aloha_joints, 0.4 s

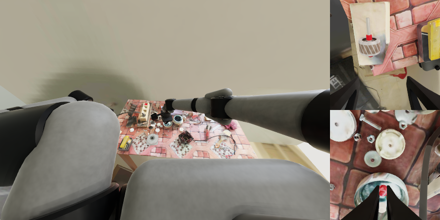R joints -52 -8 -80 -45 -4 29 -54, 523 54 20, -2 5 -100, 97 25 0, 9. L joints -20 86 -28 -113 51 67 -24, 379 426 127, -1 -1 -100, -39 -92 1, 59. Torso joints 600. Base. Camera 64 60 633, 70 0 -72, 0 -100 0
[-0.354, 1.497, -0.494, -1.964, 0.889, 1.161, -0.418, 0.65, -0.909, -0.133, -1.397, -0.778, -0.075, 0.502, -0.942, 0.10, 0.600, 0.000, 0.000, 0.000]

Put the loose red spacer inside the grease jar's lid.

[-0.354, 1.497, -0.494, -1.964, 0.889, 1.161, -0.418, 0.66, -0.944, -0.109, -1.408, -0.852, -0.036, 0.526, -0.947, 0.26, 0.600, 0.000, 0.000, 0.000]
